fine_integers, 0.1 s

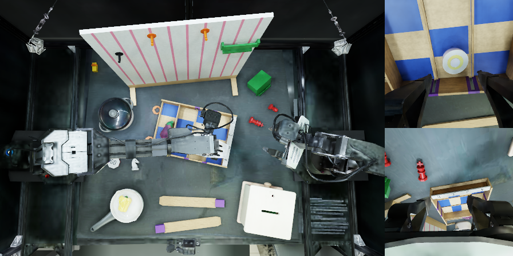R 54 -264 136, 15 55 -82, -93 37 8, 59. L 25 -39 62, -1 3 -100, -26 -96 -3, 58. Camera 15 -2 855, 11 -1 -99, 0 -100 1
5443,-26390,13571,-14468,21985,5508,5860,2523,-3862,6168,-30831,4139,154,5816

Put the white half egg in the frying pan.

5445,-26499,13202,-14512,22089,5385,5860,3015,-3946,5640,-31014,4026,-11,5846
